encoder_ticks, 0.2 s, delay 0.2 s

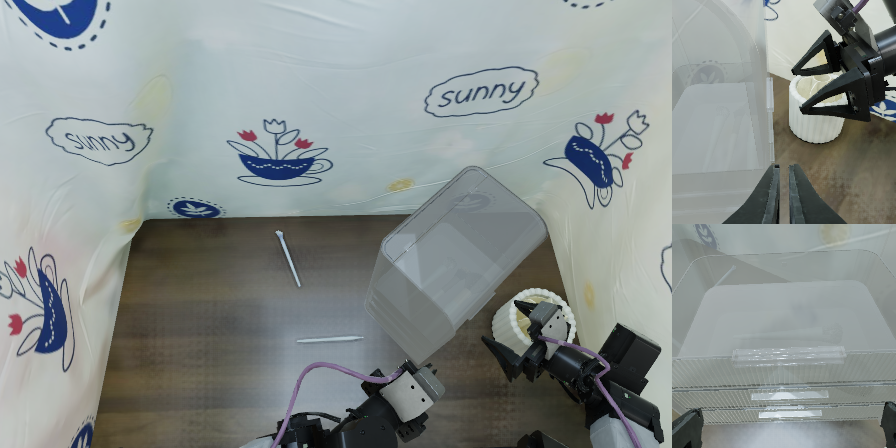R joints -32 49 25 -32 -62 -52, 232 -281 179, 69 61 -40, 66 -75 -1, 90. L joints -80 86 47 21 -26 -8, 146 -116 244, 57 -77 -27, -80 -60 1, 5. Camera 60 40 938, 45 -3 -89, -3 -100 2
1685,2608,2335,1681,1347,1451,90,1133,3024,2588,2285,1751,1953,5

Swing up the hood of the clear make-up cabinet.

1685,2608,2335,1681,1347,1451,90,1113,3047,2613,2336,1731,1982,5
